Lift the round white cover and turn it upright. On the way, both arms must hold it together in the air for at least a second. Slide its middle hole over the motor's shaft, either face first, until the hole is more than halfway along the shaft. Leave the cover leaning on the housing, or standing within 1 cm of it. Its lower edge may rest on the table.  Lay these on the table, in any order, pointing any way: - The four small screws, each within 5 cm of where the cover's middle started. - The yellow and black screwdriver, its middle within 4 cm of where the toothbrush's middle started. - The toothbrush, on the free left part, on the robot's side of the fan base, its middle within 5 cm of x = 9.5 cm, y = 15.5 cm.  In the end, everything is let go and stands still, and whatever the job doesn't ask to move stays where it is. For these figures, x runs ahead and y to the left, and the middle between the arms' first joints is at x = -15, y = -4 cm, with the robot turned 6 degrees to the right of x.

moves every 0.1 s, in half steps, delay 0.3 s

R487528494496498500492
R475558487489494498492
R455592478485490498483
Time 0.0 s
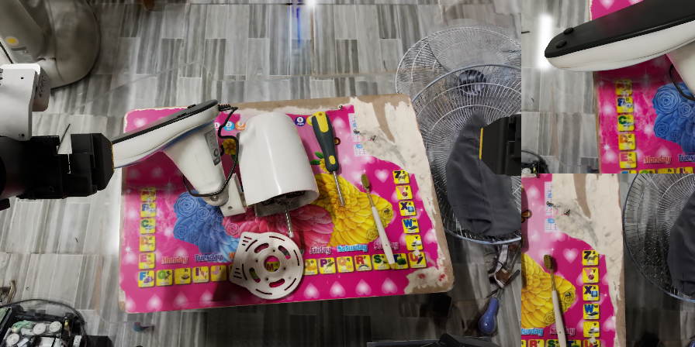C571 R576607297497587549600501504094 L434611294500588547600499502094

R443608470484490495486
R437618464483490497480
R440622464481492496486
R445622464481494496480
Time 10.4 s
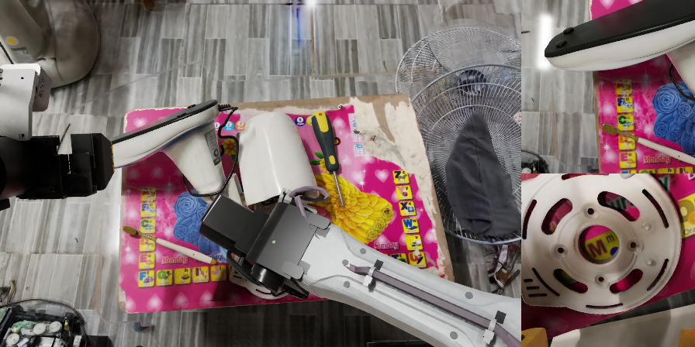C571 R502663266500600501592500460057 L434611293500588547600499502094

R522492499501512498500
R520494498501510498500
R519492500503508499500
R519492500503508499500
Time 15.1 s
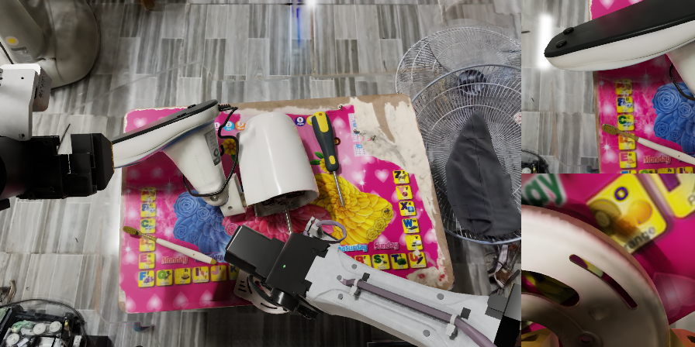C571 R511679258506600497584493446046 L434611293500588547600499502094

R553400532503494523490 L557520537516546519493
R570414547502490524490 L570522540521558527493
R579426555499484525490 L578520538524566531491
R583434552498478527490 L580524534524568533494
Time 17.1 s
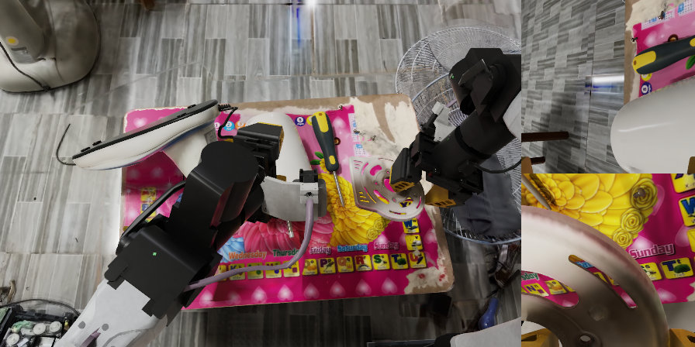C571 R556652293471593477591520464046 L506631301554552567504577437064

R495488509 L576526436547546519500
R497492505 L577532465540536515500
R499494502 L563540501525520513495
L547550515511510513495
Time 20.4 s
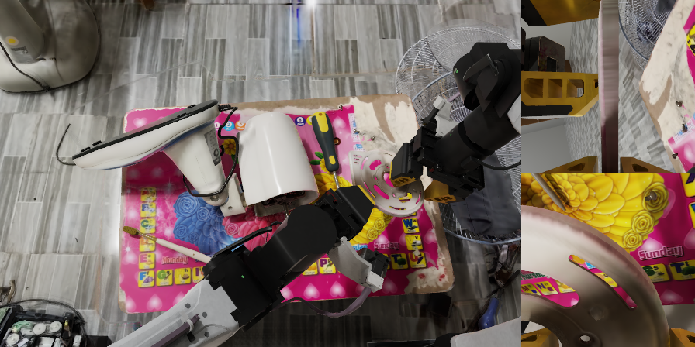C571 R555650295469593480591523465046 L536641290576536555471593479008

hold
hold
hold
hold
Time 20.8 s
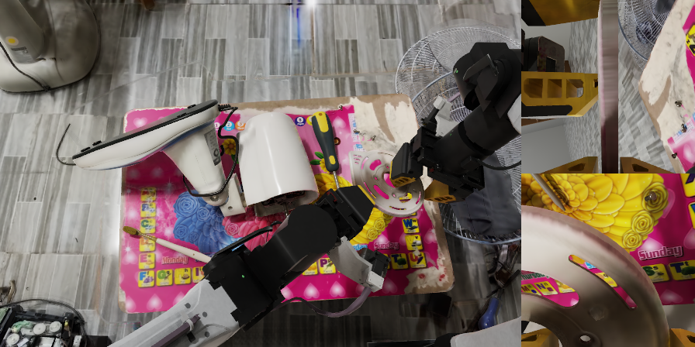C571 R555650295469593480591523465046 L536641290576536555471593479008

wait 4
R499500502500500500514
R499500502500500500512
R499500502501500498510
hold
hold
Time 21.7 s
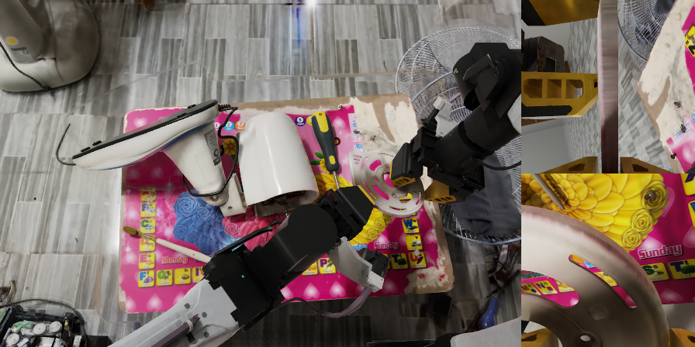C571 R555650294469593479591523465052 L536641289576537554471593478008

hold
R508482502
R512464503
R511460497 L493518496
R509466494 L486536492
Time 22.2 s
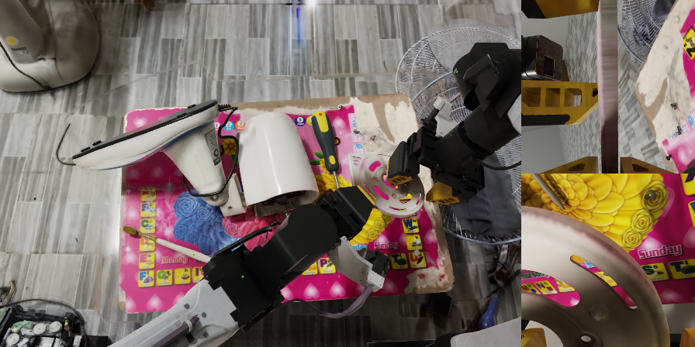C571 R555649295469593480591523465058 L536641289576537554472593476008

R507482492 L478566487
R508492495 L473586483498500508493
R507498497 L477582484495500509493
R505500496 L479582488493500512493
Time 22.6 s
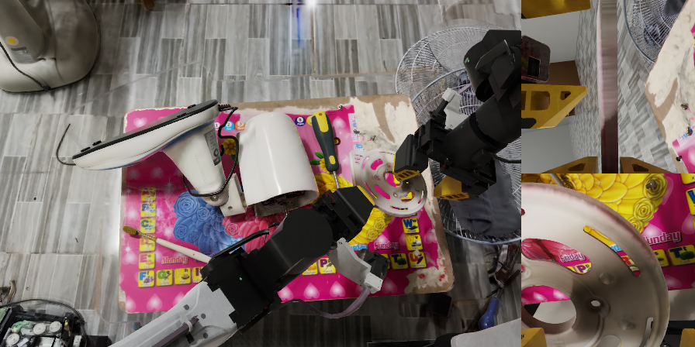C571 R556643294469593480591523465058 L535642288577532555475595480008

R505500496 L486562492494500510493
R505500496 L490546497495500509493
R505500496 L492538498495500509493
R504500498 L492536498495500509493
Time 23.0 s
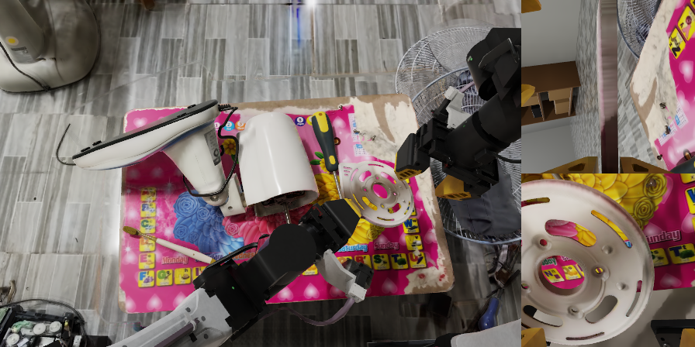C571 R556642294469593480591523465058 L533648287577532555475595481008

L492536498493500508493
L492536498493500508493
L493530500496498507493
L495516501
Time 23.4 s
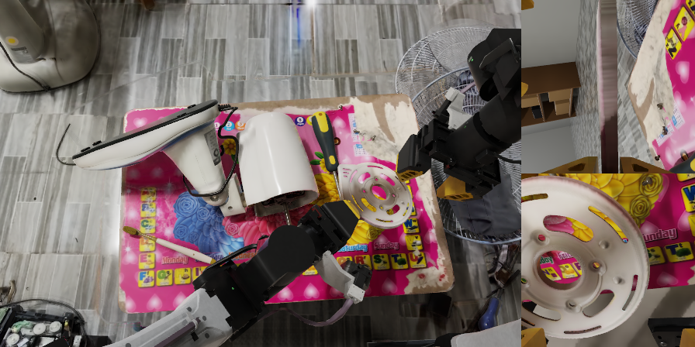C571 R556642294469593480591522465058 L533649286577532555474595481008

L496506502
L498502503
L498502503
L498502503
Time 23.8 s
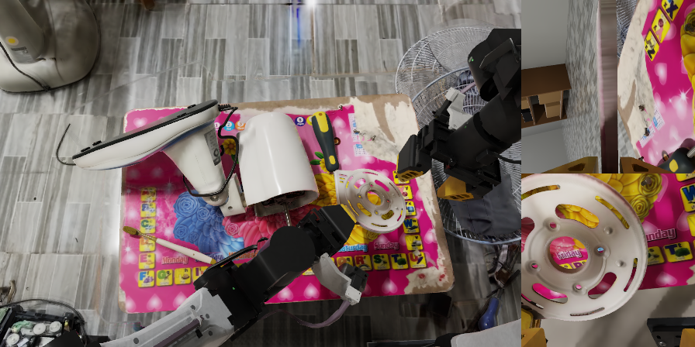C571 R556642294469593480591522465058 L532653286577536554471593479008

hold
hold
hold
hold
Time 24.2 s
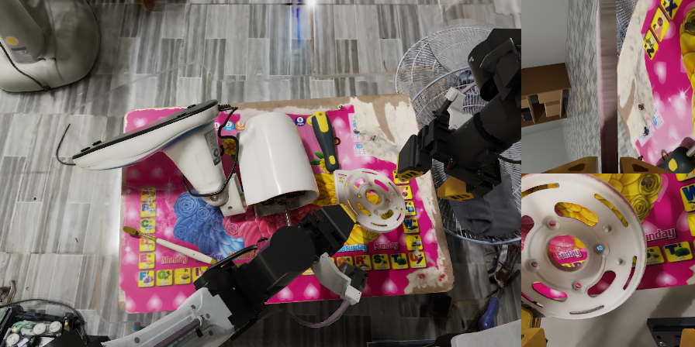C571 R556642294469593480591522465058 L532653286576536554471593479008

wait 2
L501494487488494504493
L503490472477486507493
L511460458465472507493
L530414455466462498493
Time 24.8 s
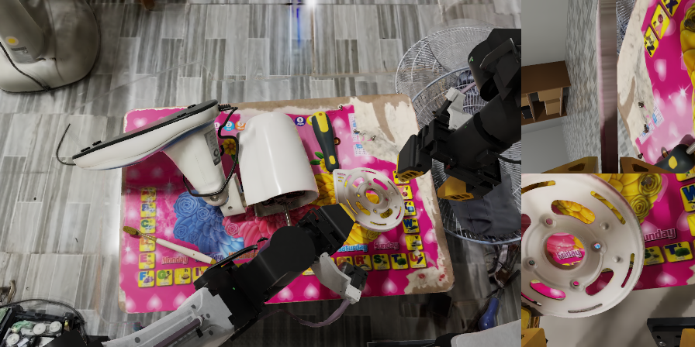C571 R556642294469593480591522465058 L531655286575538554470593477008

L527402463464450494493
L521408469462444493493
R502510501500510496495 L513420478458442496493
R503520502502520489495 L512430484456440495493
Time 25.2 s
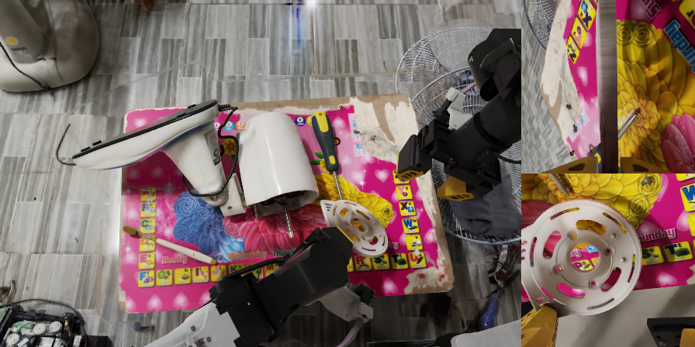C571 R556642294469593480591522465058 L530659276559563549455577455008

R507532500500534484491 L509446489454442495493
R509540494498542480493 L504458489452444499493
R507546492496546476491 L502464492452446499493
R507548492494548475494 L501466494449448500493
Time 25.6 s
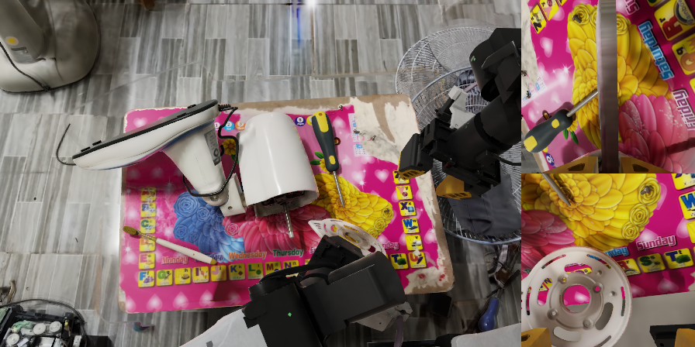C571 R557643295471595486589521460050 L527652271535583544465555424008

R502554489494550475491 L496472500448448501493
R502560489494550475494 L495476501448448501493
R498570487495550474493 L493480500447450503493
R496576488495550474495 L489484503447450503493
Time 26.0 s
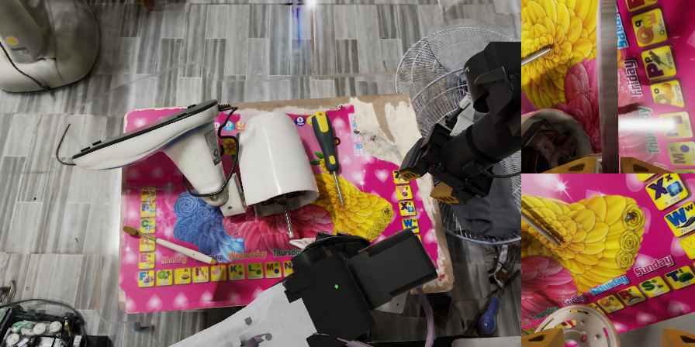C571 R558649296479597494580514442038 L522650269514595528483530406008

R492584486495552474494 L480492514452458502493
R491590483495552474500 L471500525461464500493
R494576482495544478500 L475502527472476497493
R499562483495538481500 L479500523483484494493
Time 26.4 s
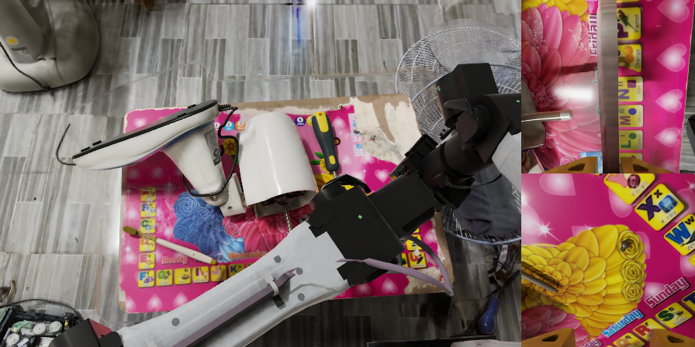C571 R557658296488599499568508428030 L517650270501600506504506400008

R504542486495526485500 L494494513491494492493
R504532486492516490500 L499490506492498493493
R504526486492508493500 L503492499494502494493
R503524488492504493500 L505492499496502495493
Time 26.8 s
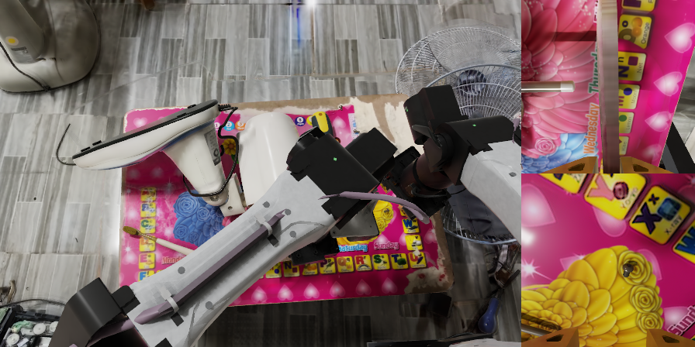C571 R555667296496600503554504416028 L510653275499600492520493402008

R503524488492504493500 L507492497
R501524487491502495500 L505490496
R502522489493502496500 L505492496
R500518493495500497500 L507492497
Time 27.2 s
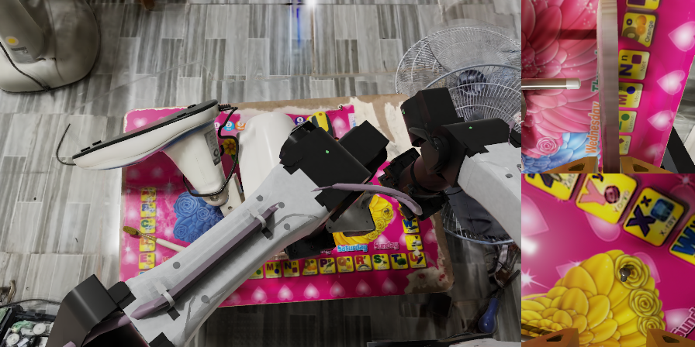C571 R556668296498600503550503413028 L509653276500600491520492402008

R500510496 L505492499
L506492501
L505492503
L503494502
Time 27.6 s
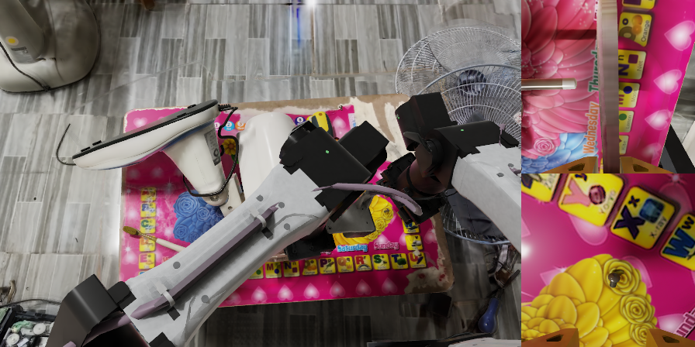C571 R556671294500600500549500413028 L510653276500599490519490402008

hold
hold
hold
hold
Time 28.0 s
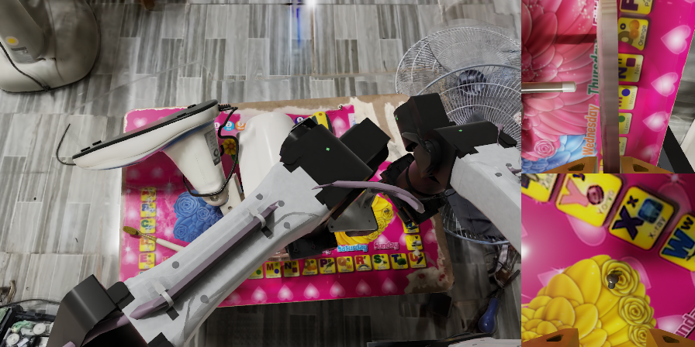C571 R556671294500600500549500413028 L510652276501599490519490402008

R500520500 L498506508497502501493
R500540500 L494512513496504500493
R502552497 L493516519494504499493
R501550494 L494514517492504498493
R502538497 L498508515495504497493
R502528497 L500504512495504497493
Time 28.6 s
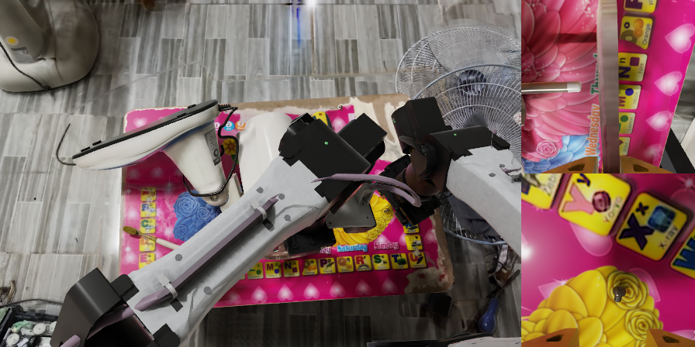C571 R556676295500600501549501413028 L509654278501599488519488403008

R501516498 L501500505
R501512498
R500506500
hold
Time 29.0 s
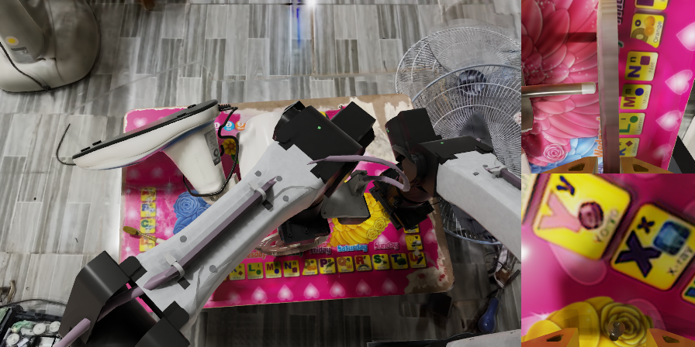C571 R556682294500600500549500413028 L509655280502599485518485403008

hold
hold
hold
R502500501500500500472
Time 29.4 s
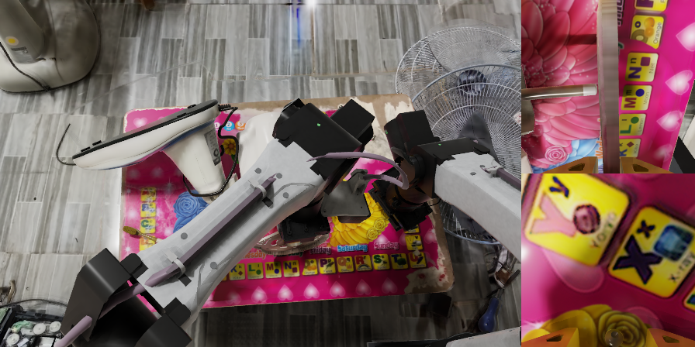C571 R556683294500600500549500413028 L509655280502599485517484403008

R502500501500500500472
R502498501500500500492
R500498500500500500495
R502498501500500500495
R502498501500500500495
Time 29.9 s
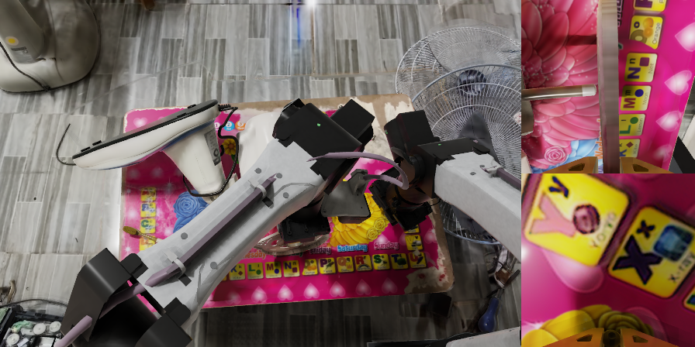C571 R556683294500600500549500413006 L509655280502599484517484403008

R501476503 L498500508
R499454506 L496500514
R496436511503492502495 L493500526
R491422527512484503495 L492500533
R488430521514472504495 L491498541
R485444514516464505495 L490498548
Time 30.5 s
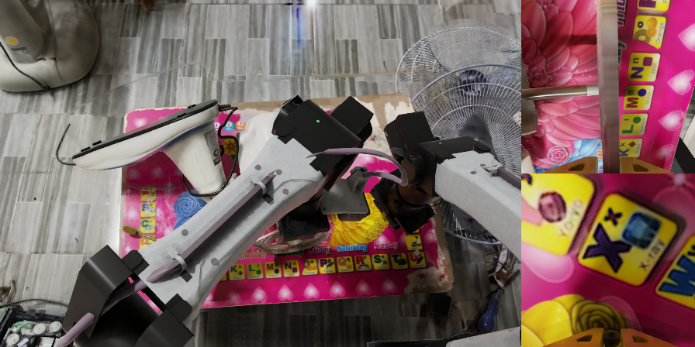C571 R556682291501600494549494413006 L509655282502599484517484403008

R482456506512456503495 L493500547
R484462500510454503495 L493500543
R485464498510454503495 L495500535500504500493
R486464496510454503495 L497502528
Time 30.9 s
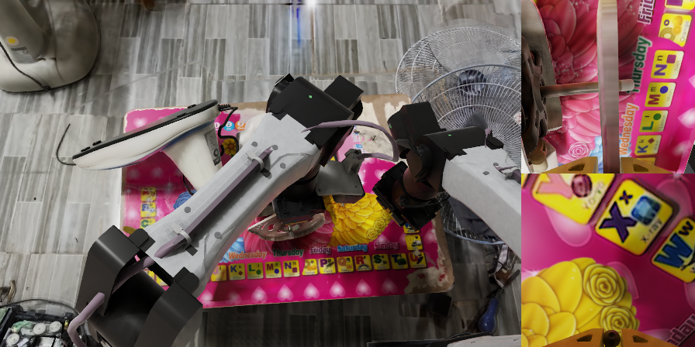C571 R555675292501600495559496420006 L508655288502599483518483403008

R486466492510452503495 L499502521
R486468489508452502495 L498500508
R488474488506458501495
R491478488503466502495
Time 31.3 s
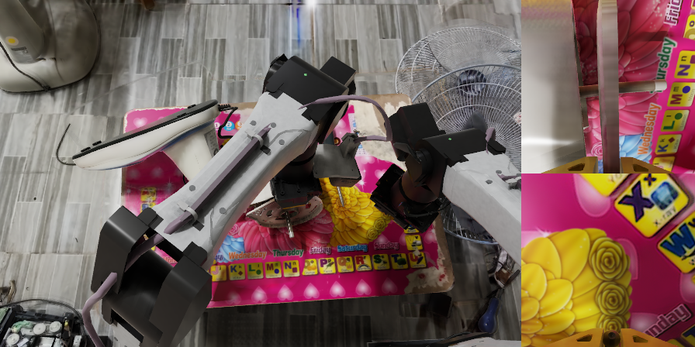C571 R553672290501600497575497434006 L507655294503598483517482403008

R494484491503478502495
R496486495505486503495
R495486497506492501495
R496486495506494501495
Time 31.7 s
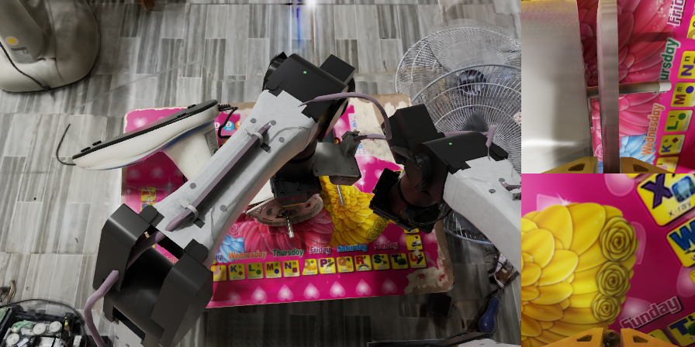C571 R552670288501600497587498450006 L507655294503598483517482403008

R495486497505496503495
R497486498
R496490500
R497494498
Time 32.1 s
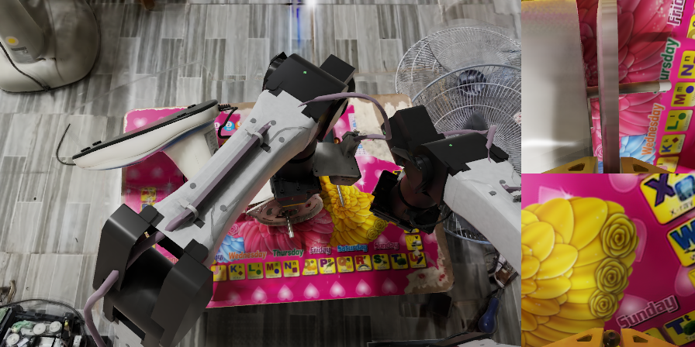C571 R552670288501600498588498452006 L507655294503598483516482403008

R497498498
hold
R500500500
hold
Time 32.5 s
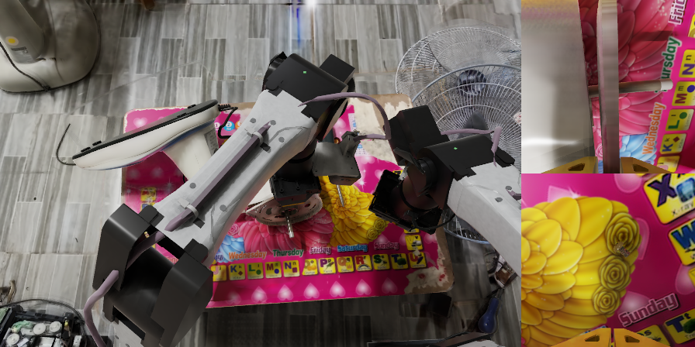C571 R552668288500600500588500453000 L507655294502598483516483403008

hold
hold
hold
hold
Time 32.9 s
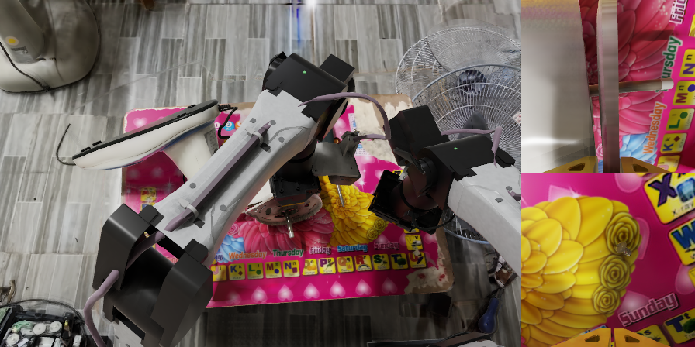C571 R552668288500600500589500454000 L507655294502599483517483403008

hold
hold
hold
R500500500501500498514 L500500500500500500514
R499500502501500498512 L500500500500500500512
R502500501501500498508 L500500500500500500509
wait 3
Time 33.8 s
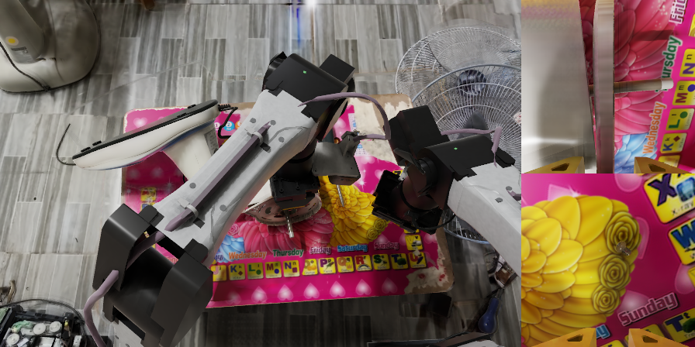C571 R552668288500600500589500454013 L507655294502599483517483403019

R501504503500488500500 L501478505509500501514
R504510505500474500500 L502456508517500503514
R509516505498454499506 L471432494526500504514
R510524506498438499506 L440416475531498502508
R512530507498428499507 L394420459530486497500
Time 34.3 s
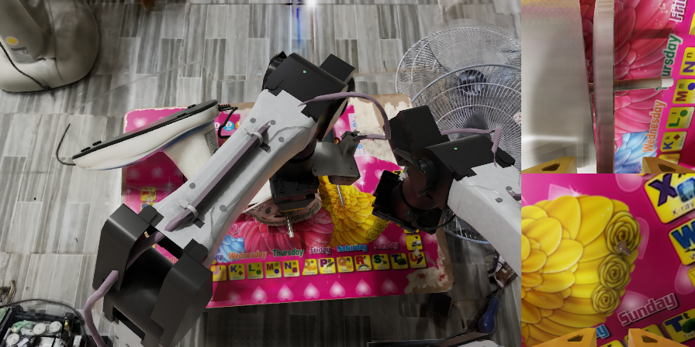C571 R552668288500600500591500458013 L506653295501599484516484403033

R515534507495424497500 L365436456525476494500
R515536507493422496507 L344464464518462490500
R515536507495424497505 L342480468512460488500
R512546503495438497500 L346486468509460485500
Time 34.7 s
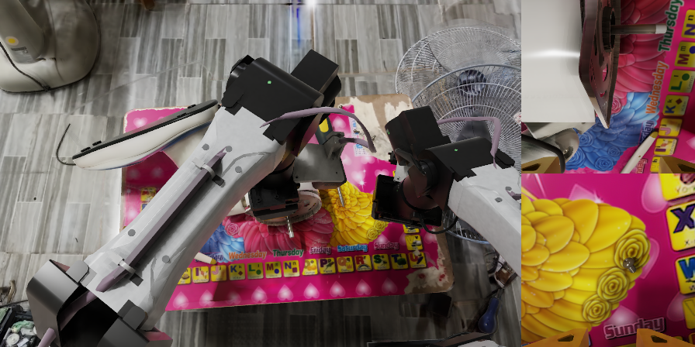C571 R553670290499600502599501487021 L492640290504600500522499402040

R512554500495452497500 L354486468509462482500
R509556496493470496500 L361486467511464478500
R509550494492482498500 L364486467511466478500
R508538495494490499500 L367486464509470477500
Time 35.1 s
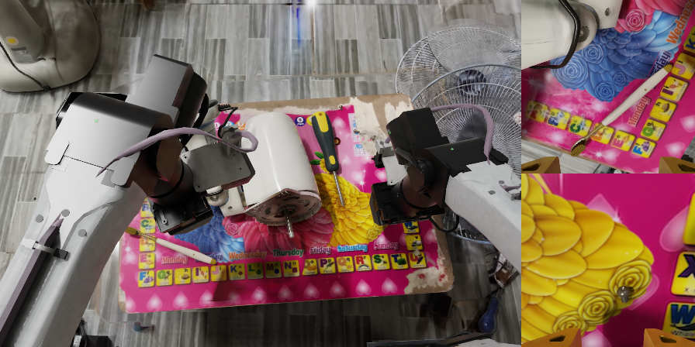C571 R554675291499600502598500519026 L463635286508599509549504413040

R508530495495496497500 L372488465510472476500
R507522497 L390490473512478477500
R507518497 L404484484515484479500
R507516497 L434484500515492483500
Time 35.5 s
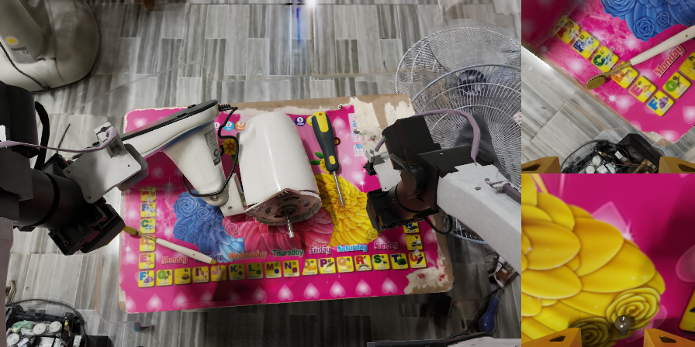C571 R554680291499600501596500526026 L438632282513598517570503429040

R507516497 L455488505514498488500
R507514497 L485490510511504490500
R505512496 L498492511509504494500
R505506499 L506494513506504494500
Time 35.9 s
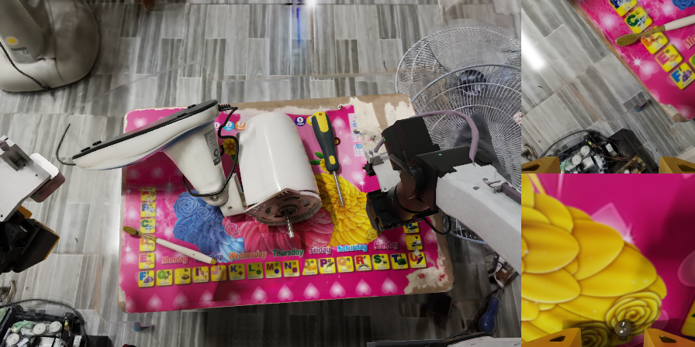C571 R554681291500600501596500527026 L421630277518596523581500441040

R503502499 L505496510505502496500
L506498509505502496500
L505498508
L506498506
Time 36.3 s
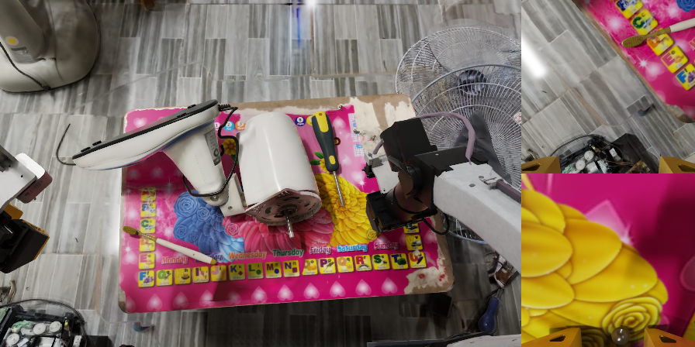C571 R555683291501600499596500527026 L419630277519595526580500441040

L504500505
hold
hold
hold
